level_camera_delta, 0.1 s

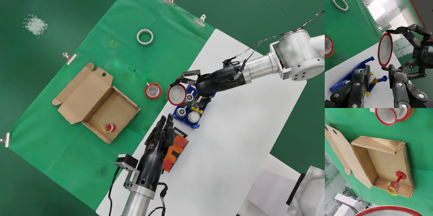R 56 606 141, -84 51 -19, 46 49 -74, 85. L 18 578 49, 30 43 85, 69 -71 12, 28. Camera 886, 0 99 15, 100 0 0

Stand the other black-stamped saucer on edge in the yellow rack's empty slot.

R497496491500498502486 L500500500500500500498
